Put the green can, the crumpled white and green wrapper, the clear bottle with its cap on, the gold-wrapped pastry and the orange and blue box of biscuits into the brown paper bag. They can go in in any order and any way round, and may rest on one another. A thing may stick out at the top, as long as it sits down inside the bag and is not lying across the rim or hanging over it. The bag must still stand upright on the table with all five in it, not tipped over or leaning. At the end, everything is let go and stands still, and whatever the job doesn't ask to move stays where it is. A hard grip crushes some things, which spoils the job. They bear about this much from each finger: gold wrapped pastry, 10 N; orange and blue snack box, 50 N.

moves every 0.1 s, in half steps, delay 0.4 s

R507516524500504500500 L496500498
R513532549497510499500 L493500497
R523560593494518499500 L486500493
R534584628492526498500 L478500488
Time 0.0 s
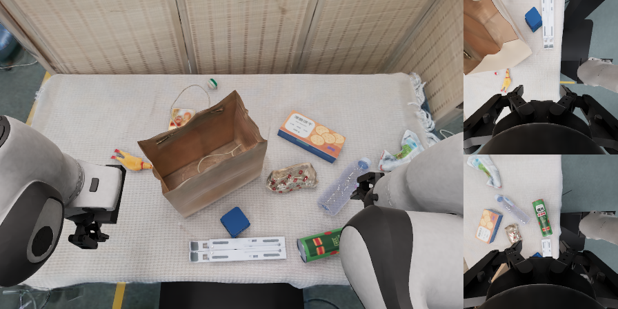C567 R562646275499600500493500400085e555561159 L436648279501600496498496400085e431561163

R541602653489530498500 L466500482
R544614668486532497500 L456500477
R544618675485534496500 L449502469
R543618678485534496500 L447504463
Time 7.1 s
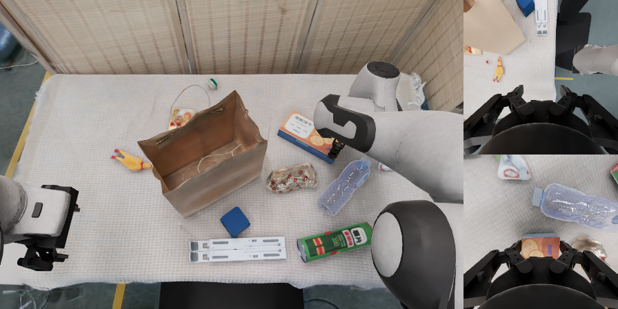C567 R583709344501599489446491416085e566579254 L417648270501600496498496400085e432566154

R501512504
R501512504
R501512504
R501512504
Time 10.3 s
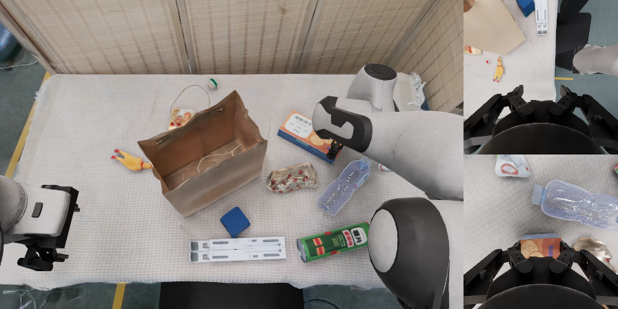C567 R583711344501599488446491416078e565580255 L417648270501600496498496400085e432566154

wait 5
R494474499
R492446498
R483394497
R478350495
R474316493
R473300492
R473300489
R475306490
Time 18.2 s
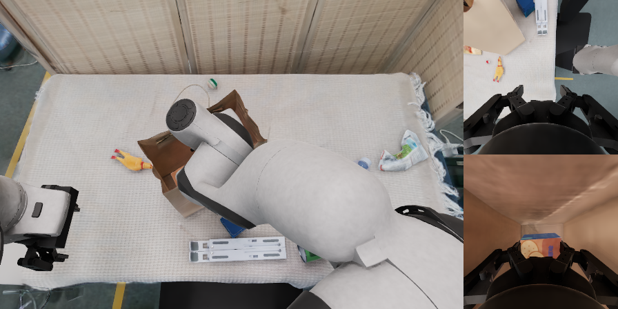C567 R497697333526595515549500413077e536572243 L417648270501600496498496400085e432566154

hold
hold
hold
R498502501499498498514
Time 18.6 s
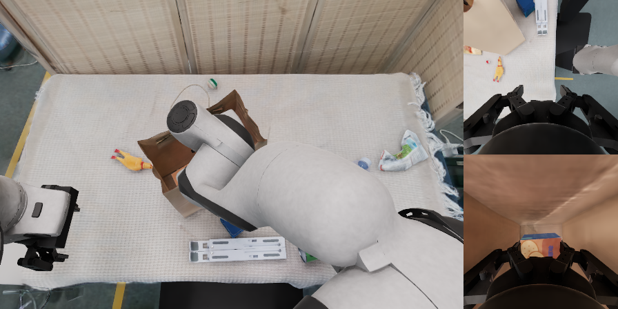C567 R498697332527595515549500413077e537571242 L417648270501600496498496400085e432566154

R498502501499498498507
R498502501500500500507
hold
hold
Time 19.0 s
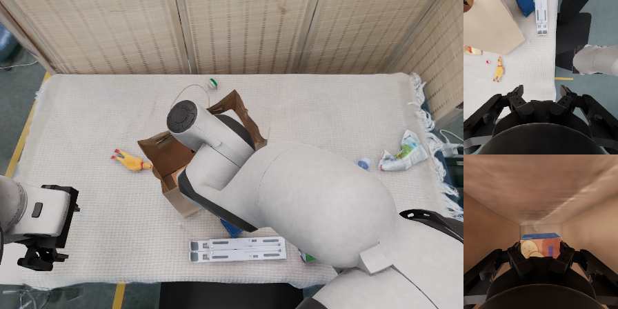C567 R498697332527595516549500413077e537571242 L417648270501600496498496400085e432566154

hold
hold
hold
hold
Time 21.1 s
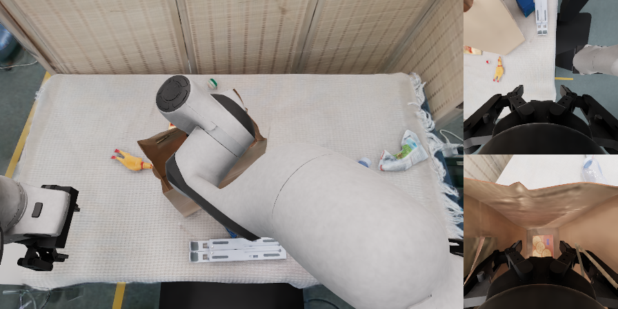C567 R498670334527595518548503412084e540564231 L417648270501600496498496400085e432566154

R461390470470492539500
R473436477479492526500
R482472483486490514500
R488494486490490507500
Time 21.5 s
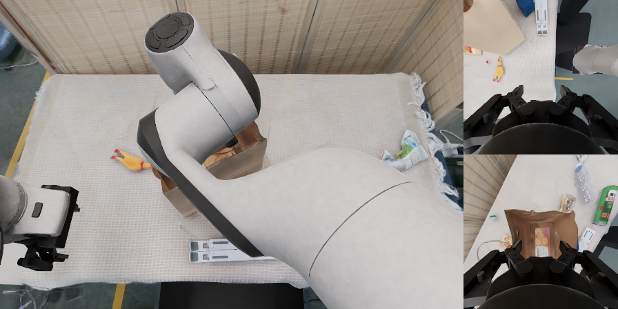C567 R492644330511599509546503411084e543559223 L417648270501600496498496400085e432566154

R490500485492492506500
R491500487492492506500
R492500488492492506500
R496498493493494504500
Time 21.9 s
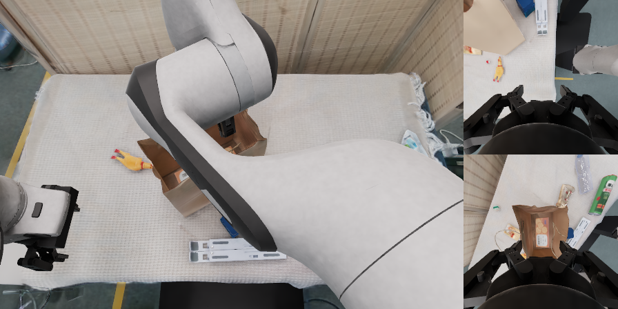C567 R490636329502600504547502412084e545558221 L417648270501600496498496400085e432566154

R498498497497496502500
hold
hold
hold
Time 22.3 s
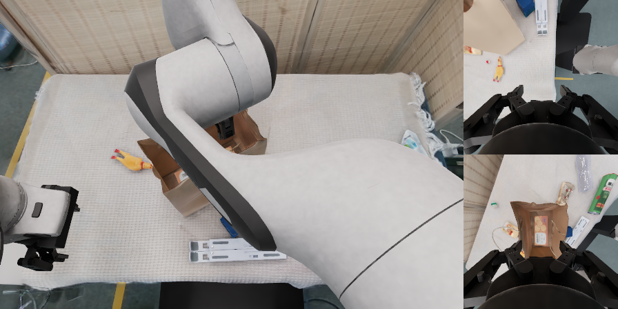C567 R489637327500600501549500413084e545558222 L417648270501600496498496400085e432566154

hold
hold
hold
hold
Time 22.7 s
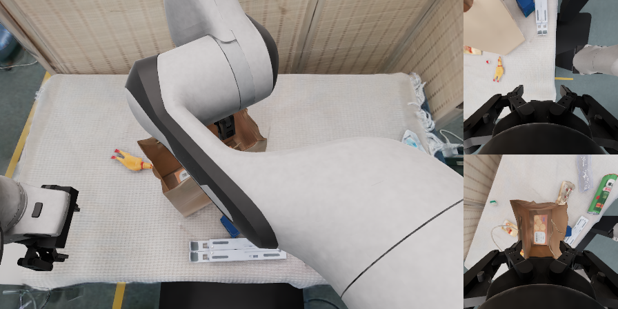C567 R489636327500600500550500413084e545558221 L417648270501600496498496400085e432566154

R525500483
R548500468500504500500
R592500437500508500500
R630498407502510499500
R657498382502512499500
R668498370504514499500
R668516363507514500500
R662536364508514502500
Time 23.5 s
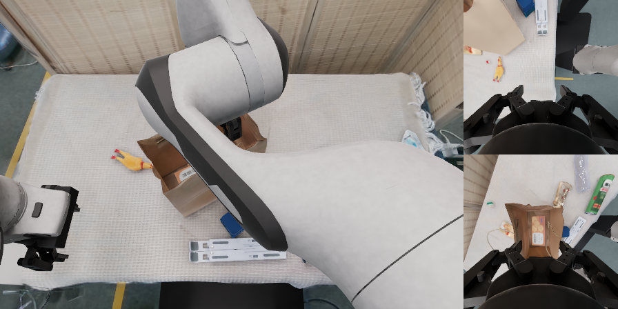C567 R497637324500600498547498412084e547556216 L417648270501600496498496400085e432566154

R650570372508514502500
R639596380509514503500
R628618389509514503500
R621630396509512503500
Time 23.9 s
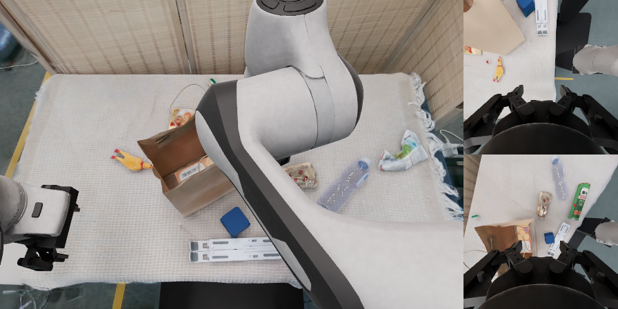C567 R521637308501600496541496409084e553553198 L417648270501600496498496400085e432566154

R619634400510512501500
R618634403510512501500
R617630406511510498500
R617628406511510498500
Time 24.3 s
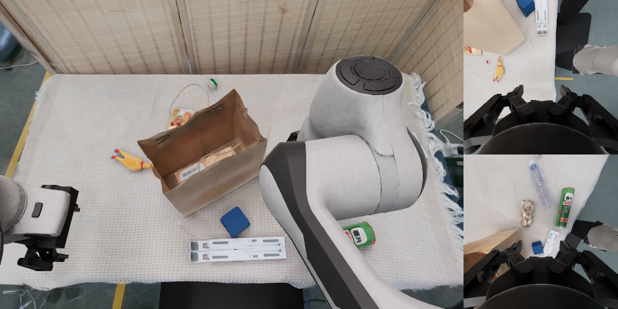C567 R541651293500600496534496406084e556553183 L417648270501600496498496400085e432566154

R606634413511508498500
R594640421509508499500
R561630443508504497500
R533620466
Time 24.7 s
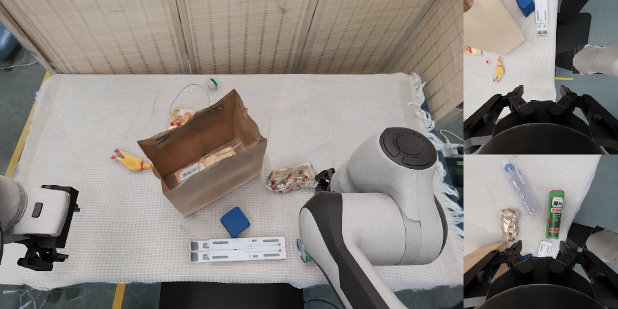C567 R559671281499600496527496404084e557554178 L417648270501600496498496400085e432566154

R512582485
R504550495
R504524499
R503508501506496498500
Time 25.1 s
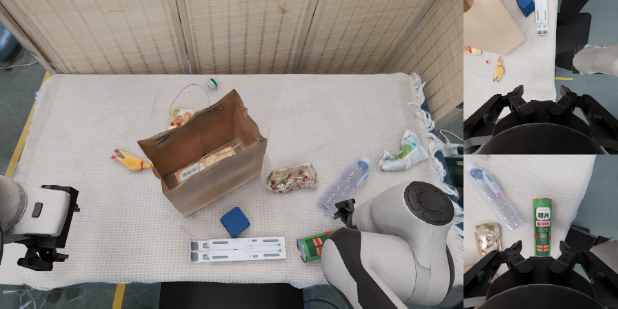C567 R571690271499600499522499402084e557554182 L417648270501600496498496400085e432566154

R504502502506496498500
R504500502506496498500
hold
R497504495
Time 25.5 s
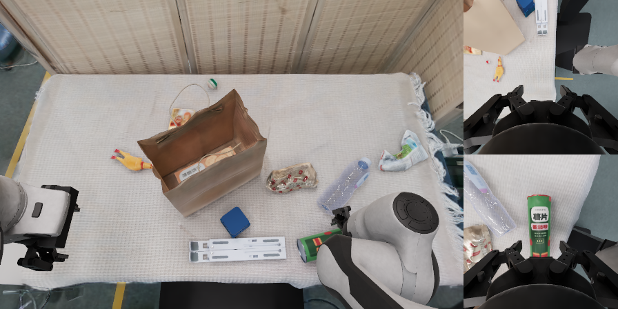C567 R571696270499600497522498402084e558553189 L417648270501600496498496400085e432566154

R496504493
R494502494
R495500496
R497498499
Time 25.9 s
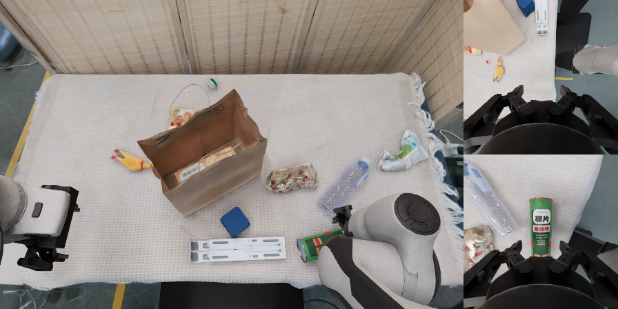C567 R572696271500600500523500403084e558553189 L417648270501600496498496400085e432566154

R498496501
R498496501
hold
hold
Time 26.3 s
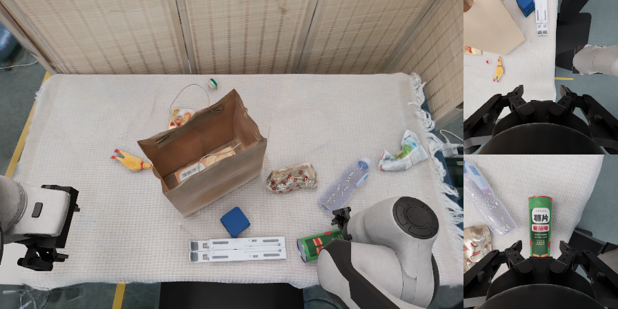C567 R571696271500600500524500403084e559553189 L417648270501600496498496400085e432566154

hold
hold
hold
hold
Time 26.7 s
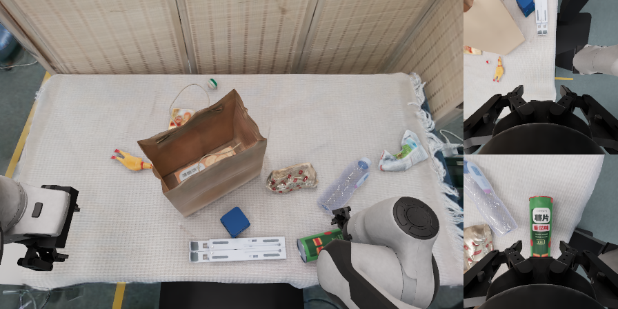C567 R571696271500600501524500403084e559553189 L417648270501600496498496400085e432566154

R503510501
R507520503
R509536503
R509554506
R508572504
R505584504
R505588504
R503588505
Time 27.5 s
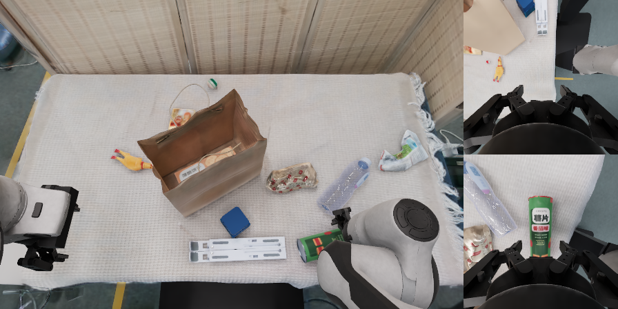C567 R572698271500600501523501403084e559553192 L417648270501600496498496400085e432566154

R504566507
R507544510
R507524514
R508510516
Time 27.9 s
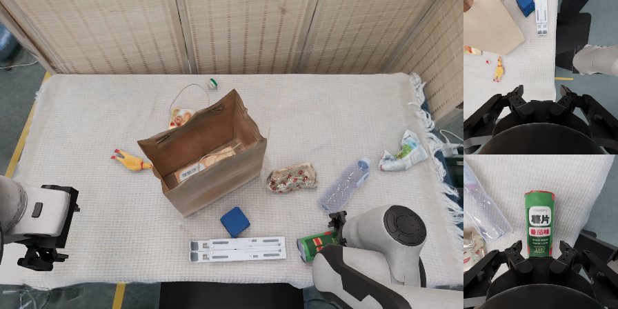C567 R572708270500600502523501403084e560553204 L417648270501600496498496400085e432566154

R505506516500500500460
R506506513498500501460
R505506511498500501460
R504508509498500501460
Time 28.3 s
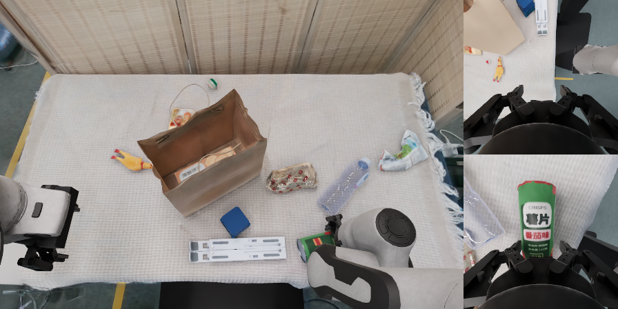C567 R572712270500600500523500403084e561555212 L417648270501600496498496400085e432566154

R504508509498500501460
R503508508498500501460
R502508506497500499460
R502508503497498499460
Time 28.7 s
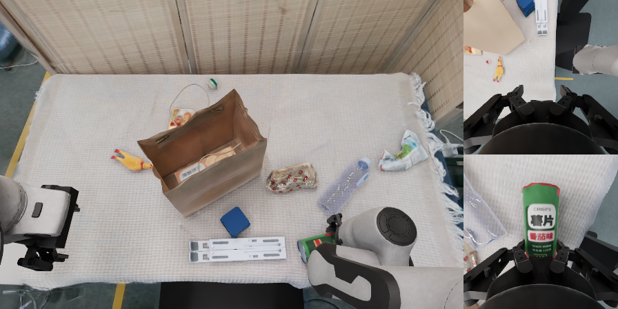C567 R572712270500600501523501403062e561555212 L417648270501600496498496400085e432566154

R501508502
R501508502
R501508502
R501508502
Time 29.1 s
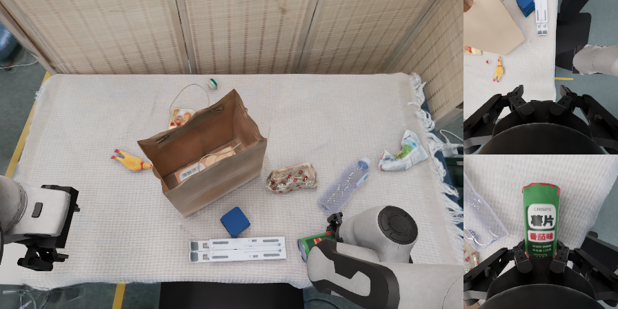C567 R572712271500600501523501403062e561555213 L417648270501600496498496400085e432566154

R501508502
R501508502
R501508502
R501508502
R501508502
R500508500
R500508500
R500508500
R500478500
R501448502
R493394504
R486344507
R455316523501498497490
R427310531501494494490
R399322540497490492490
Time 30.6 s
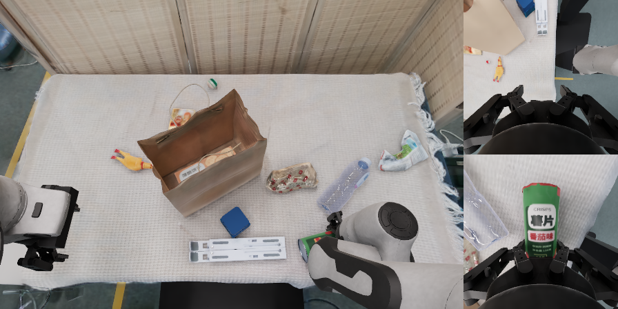C567 R572709272499600498525498403062e560554207 L417648270501600496498496400085e432566154

R387338546494488492490
R383352551492490491490
R386362556489490491490
R390366558489492491490
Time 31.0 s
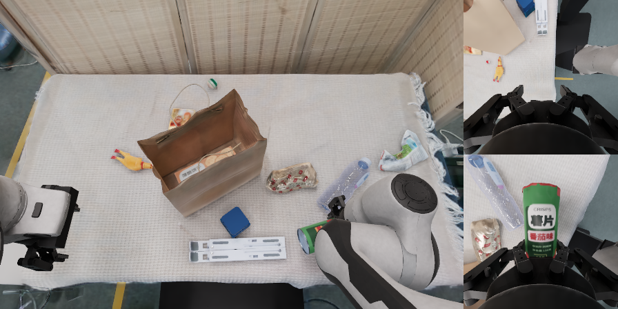C567 R564684278499600496531497405062e559553187 L417648270501600496498496400085e432566154

R392368562489492491490
R388374567487492492490
R386380571486492490490
R375396580486492490490
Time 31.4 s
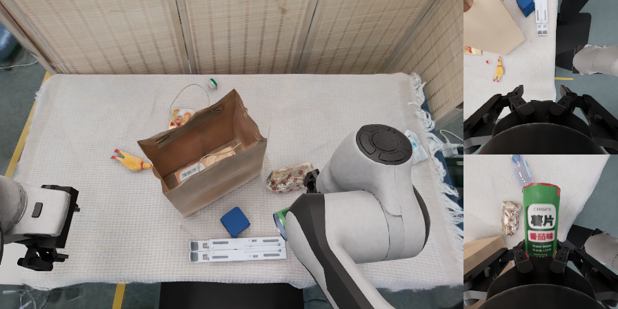C567 R545662286502600493540493409062e558554181 L417648270501600496498496400085e432566154

R368410587486494490490
R356436595489500491490
R351456601490504492490
R349478605493508493490
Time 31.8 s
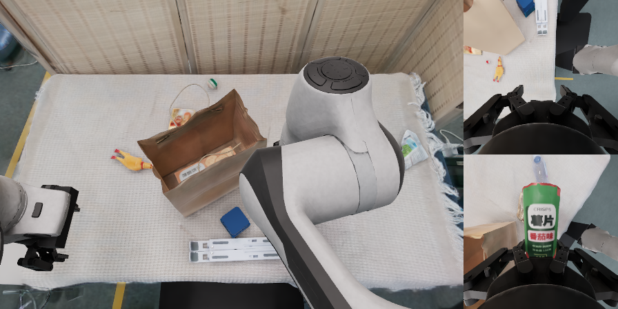C567 R526642296505599490549489413062e555553190 L417648270501600496498496400085e432566154

R350492606496510493490
R375500594497510492490
R399500583498510489490
R446496560499510488490
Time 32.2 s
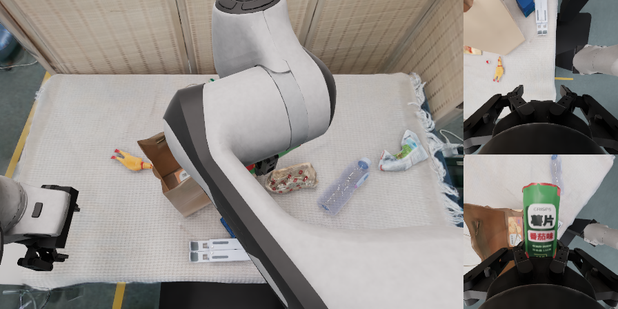C567 R502634308506599486553486416062e549555208 L417648270501600496498496400085e432566154

R480488539501510490490
R505482523502510492490
R518478512503510491490
R522478507503510491490
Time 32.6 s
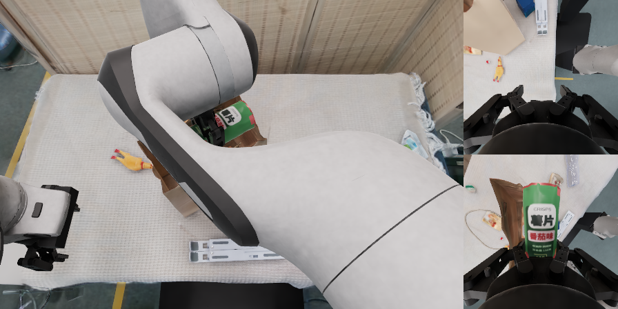C567 R483637319505599484553484417062e542560225 L417648270501600496498496400085e432566154

R522482505503510491490
R517488503503508493490
R511494502502506496490
R507498500
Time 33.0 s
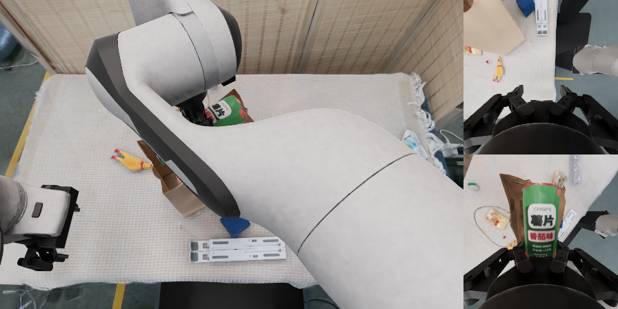C567 R481636321506598483552483416062e540563230 L417648270501600496498496400085e432566154

R503500498
hold
hold
hold
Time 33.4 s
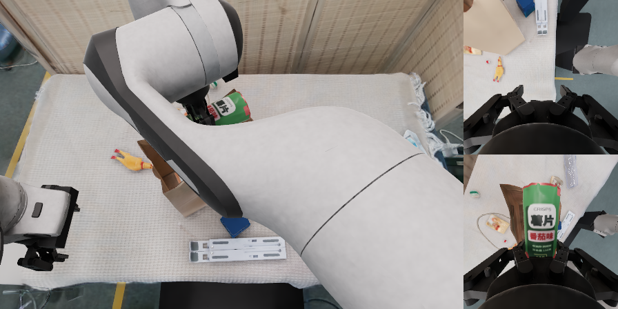C567 R483634322508598484548482414062e540563230 L417648270501600496498496400085e432566154

hold
hold
hold
hold
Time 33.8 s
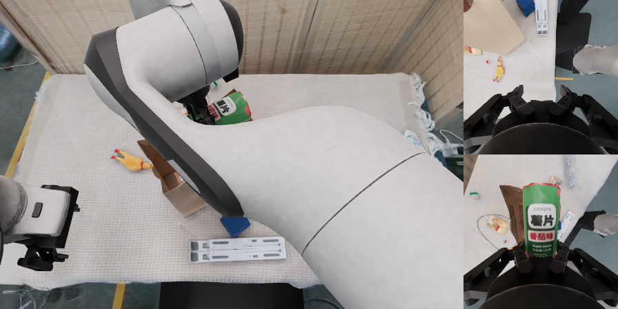C567 R483635322509598484548482414062e540563230 L417648270501600496498496400085e432566154

hold
hold
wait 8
R499528503
R500556500
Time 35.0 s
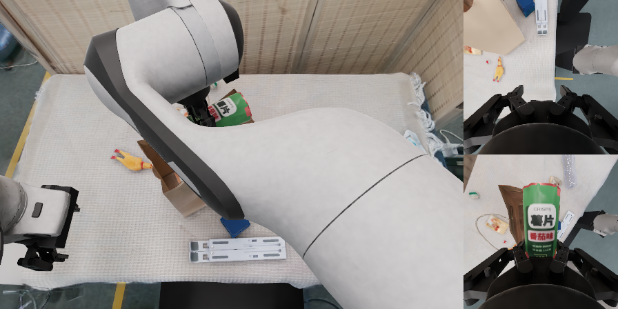C567 R483634321509598484548482414062e540563230 L417648270501600496498496400085e432566154

R498592501
R498616501
R499628503
R499634506
R498634508
R497634509
